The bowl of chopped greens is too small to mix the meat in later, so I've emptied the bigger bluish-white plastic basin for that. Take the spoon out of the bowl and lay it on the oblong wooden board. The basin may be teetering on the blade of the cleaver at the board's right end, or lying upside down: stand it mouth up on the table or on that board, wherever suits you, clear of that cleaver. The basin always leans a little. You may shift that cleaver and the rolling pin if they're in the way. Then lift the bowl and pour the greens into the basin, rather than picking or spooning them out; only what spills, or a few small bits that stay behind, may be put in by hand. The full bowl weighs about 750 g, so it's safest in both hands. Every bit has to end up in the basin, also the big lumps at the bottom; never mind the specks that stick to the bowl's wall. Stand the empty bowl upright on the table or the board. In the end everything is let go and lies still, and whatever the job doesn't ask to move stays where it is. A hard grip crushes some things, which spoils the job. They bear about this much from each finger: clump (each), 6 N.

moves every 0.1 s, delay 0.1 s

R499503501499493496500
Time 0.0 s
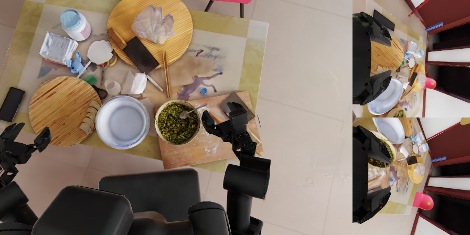C580 R536724299471558576594502533083e548709178 L370722281513557581599501483082e391714166

R497506502497487492500
R497509502496485491493
R496510502496484491493
R498510501496484491490
R498510501496484491493
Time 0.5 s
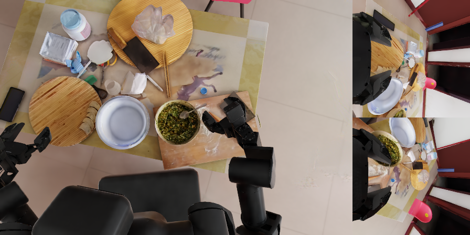C580 R534727300462567564581491558076e563701183 L370722281513557581599501483082e391714166

R498510502496485490492
R498510502496485490495
R497509502496484491493
R498509502496484491495
R498509502496484491493
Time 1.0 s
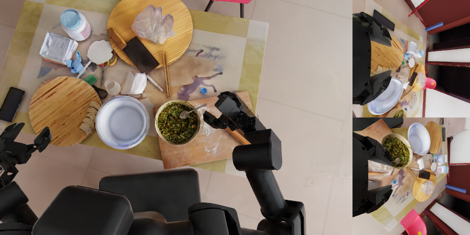C580 R533731300458576549562484577068e576690191 L370722281513557581599501483082e391714166

R498508503496484491495
R499508503497485490493
R499508503497485490495
R497509502496484491493
R498508503496484491494
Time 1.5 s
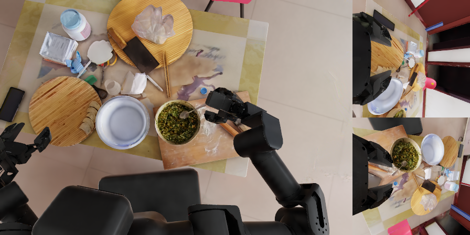C580 R531735302460587530531482593059e585677205 L370722281513557581599501483082e391714166

R499508503496484491493
R499508503497484490495
R498508503497485490493
R497508502496485491495
R497508503496484491493
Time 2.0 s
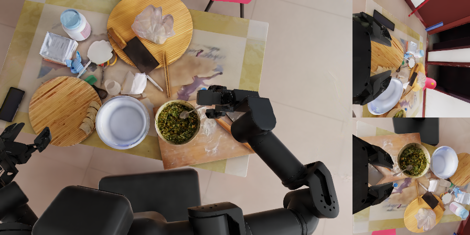C580 R530739302470594513500486599050e586670218 L370722281513557581599501483082e391714166

R497507504497484491495
R496508504497484492493
R496508504497484492494
R497510504496485491492
R497511504496485491495
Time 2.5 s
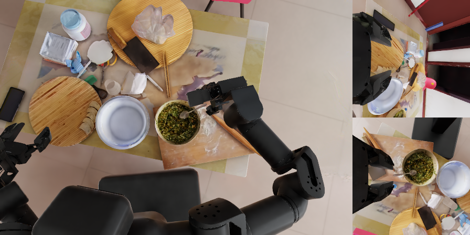C580 R529743304484599500469495595041e581675227 L370722281513557581599501483082e391714166

R497512503498490494495
R498512502499495497500
R499511500
R499509500500498499500e500496504
R500507500e501494504
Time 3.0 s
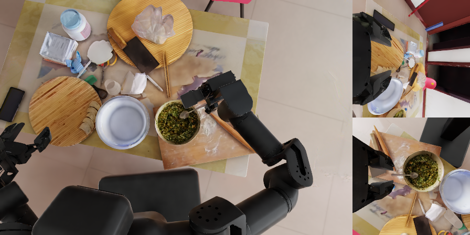C580 R528748304490599497459499591037e577678232 L370722281513557581599501483082e391714166

R501506500499499499500
R500506500499499499500
R499506500
R499505500500498499500
R499503501
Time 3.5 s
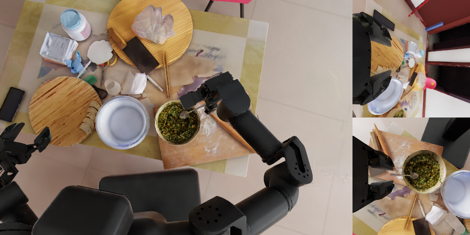C580 R528751304492600496457500590037e577677233 L370722281513557581599501483082e391714166

hold
hold
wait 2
R501508499500501500494
R503516498500502500494
R503522496499503500490
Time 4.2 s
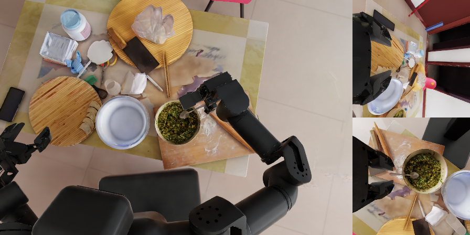C580 R528753305492600497457500590034e577678233 L370722281513557581599501483082e391714166

R503522496499503500493
R502513497499502500469
R502505497500501500472
R501501499500500500481
R501501499500500500490
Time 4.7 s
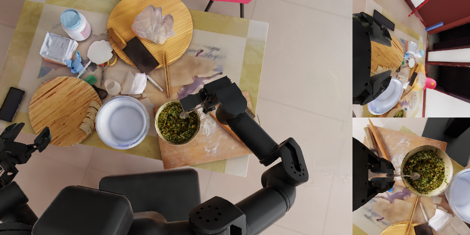C580 R529760304492600496459500591011e576679232 L370722281513557581599501483082e391714166

R501501499500500500489
R501501499500500500489
R501487499
R500473499
R499464502
R498463504
R498477504
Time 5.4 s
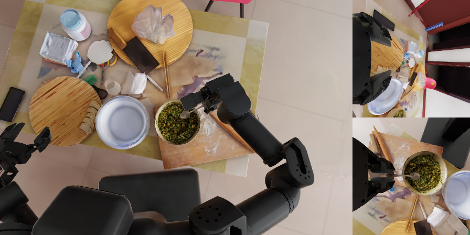C580 R530749303492600495460501591011e578676232 L370722281513557581599501483082e391714166

R498491503
R499498500
hold
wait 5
R507501488500506502490
R514502475499512505490
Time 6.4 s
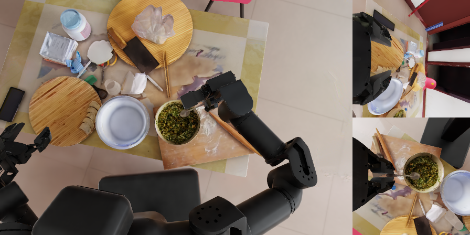C580 R529746302491600497461500592011e580674231 L370722281513557581599501483082e391714166

R515503475499511504490
R514503475500510503490
R515503470500512505490
R515502475499510503490
R516502475499510503490
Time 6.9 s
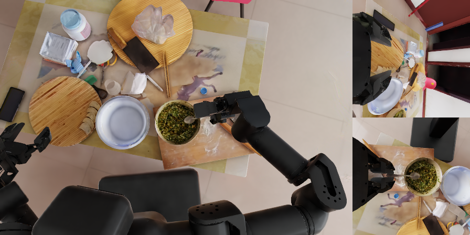C580 R538747289481598499484498599011e589656219 L370722281513557581599501483082e391714166

R515503470500513505490
R518503475499510502490
R516504472498509503490
R516505468499512505490
R518504473499510503490
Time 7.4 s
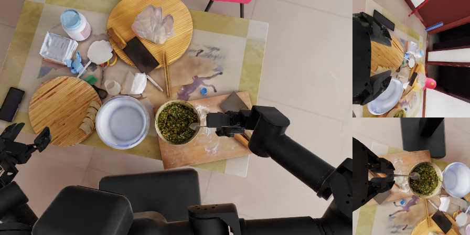C580 R545748276472596505506497600011e591631215 L370722281513557581599501483082e391714166

R516504472499510504490
R516504470499513505490
R516504473498511503490
R513511476499509504490
R513518476500510505490
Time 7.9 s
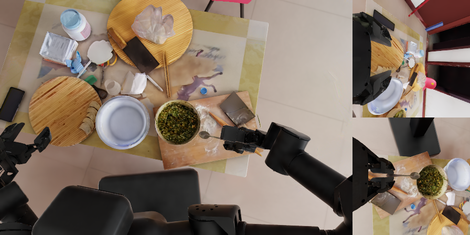C580 R551750265467594509523499597011e589620211 L370722281513557581599501483082e391714166

R515520475499510503490
R510526486499506501490
R503534494
R501537497
R503524497
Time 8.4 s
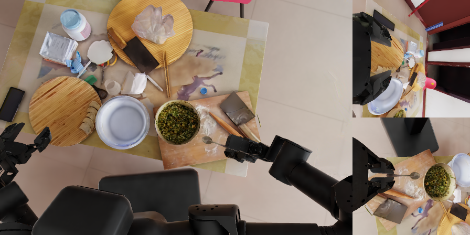C580 R554762258464593512533500594011e591626211 L370722281513557581599501483082e391714166

R503520498
R503521500
R501521498
R502518498
R502515498
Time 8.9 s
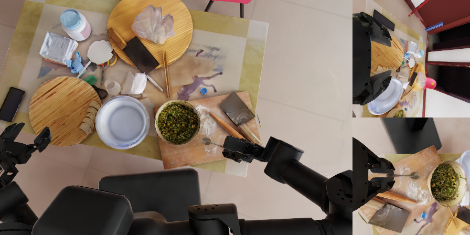C580 R555773258464593512533500594011e592637212 L370722281513557581599501483082e391714166

R502512499
R502507499
R501506498
R501507498
R501507498
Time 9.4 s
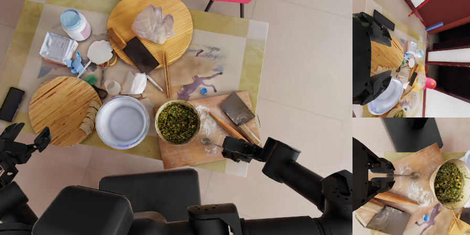C580 R555777258464593512533500594011e593641212 L370722281513557581599501483082e391714166

R502507499
R502508499
R501507498
R501504498500500500514
R501502498500500500513
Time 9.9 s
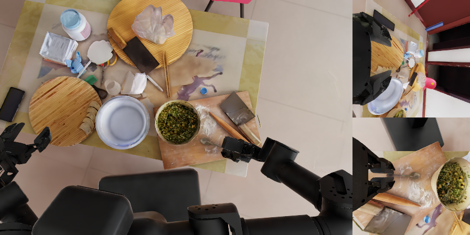C580 R555780258465593513534500594012e593644212 L370722281513557581599501483082e391714166

R501501498500500500511
R501501498499500500505
R501501498
hold
hold
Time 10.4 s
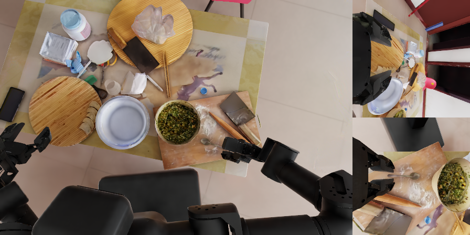C580 R555780257465593512533501594023e593642212 L370722281513557581599501483082e393714166

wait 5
R500488500 L515503499499499496493
R500477500 L529507498498497492493
R499471502 L538508498498497490494
R497481501 L525504499499498494500
R497481501 L525504498499498494492
R497475501 L530507497498497492493
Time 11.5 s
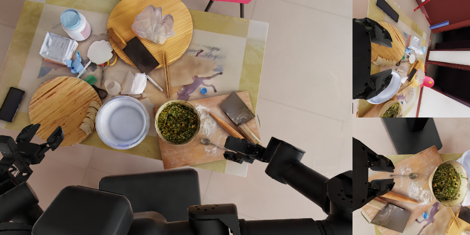C580 R556770257465593512534501594023e592633211 L382725280516558580599489488075e400715166

R498470502 L538508497497497489494e515499497
R497480501 L525505498498498493500e504499496
R496481504500500500500 L523504496498498494492
R494477506498501500500 L529507496497497492493
R494472510498501499500 L536508495497497490494
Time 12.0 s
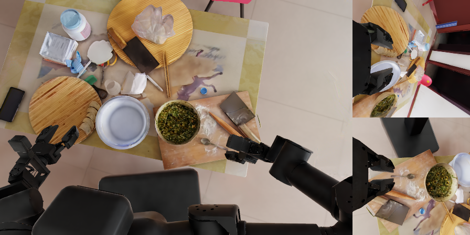C580 R555758258465593510535503594023e590624210 L398728279521558579596474494065e404715164

R495481508 L523507496498497493500
R492487512498502499500 L523508495496498493492e496497493
R488488516494504498500 L529509496494497492493e496499498
R485485523494503498500 L535508496494498491494
R489489517e500504508 L524506498496499494500
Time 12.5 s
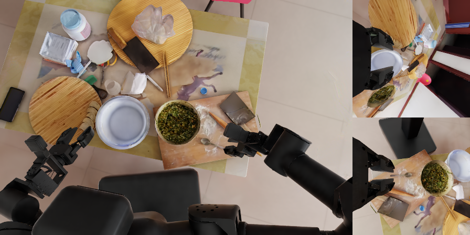C580 R552751263469595503540510591023e590623211 L413732277524561575592461502057e403714161

R489494517497502499500e501511510 L526506498495499494493e498501502
R488497518493504498500 L531507497492497493494e497502505
R485496524494504498500 L539508496491499491495
R485495527494505497500 L539508498490499491493
R484496528492505497500 L538507498488498492494e500506517
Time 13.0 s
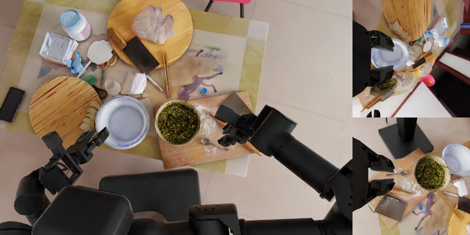C580 R546750271473596493546519587023e590639217 L428736275528569567587452512050e405715164

R485495525494505499500 L533505499490500493500e494505514
R480494527494507500500 L533506498489501494494
R483495530492507497500 L534508497485500494495
R483497521494504499500 L528503499490500494500e491504516
R487497523493504497505 L527503500490500495495e486504518
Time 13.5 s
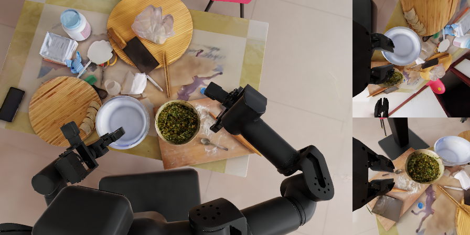C580 R539748282475595483555528579023e583668228 L442739274535578552581447524043e405717173

R486498527490506496505 L529507496485501496500
R480497532489506496500 L537506497483502494494
R485497533489507494500 L536505498482501494500e455499541
R485497533489508494500 L533507497482501495494e442494548
R486497533489508495500 L532509496483502497500
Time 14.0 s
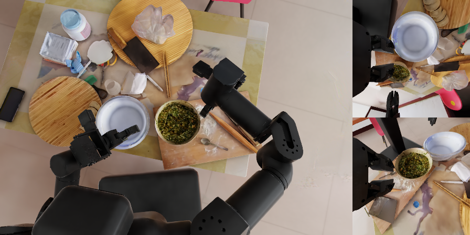C580 R528747297478591465565540564027e564668253 L459743273544586526575449542036e395718189

R488502528490507495500 L532511496484502497494
R490506522492506495500e453489531 L529511497487502497500e497495532
R493507515493505496500e458491523 L522510499489501497500
R500507509498503496500 L515511500494501498500
R502509500 L511511501e493496512
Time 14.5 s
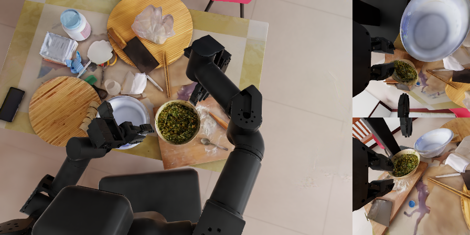C580 R522749306480587455572544553027e545665267 L471748271549587506574455551031e388716204

R500509496 L509511499e487494512
R498507496 L504509500499500501500
R497505497e498495502 L504508499
R498505498e498493503 L504506500e489494511
R503503501 L505505500e486492514
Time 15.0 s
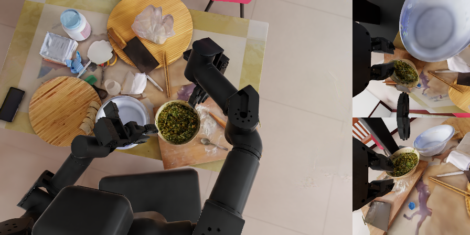C580 R521753304480587455573544552027e544666267 L476752271550587505573456552031e385714208

R501503499 L502505501
R499504498 L503505500499501500500
R499504498 L502505500e493495509
R499502499 L502502500e493495508
Re497497502
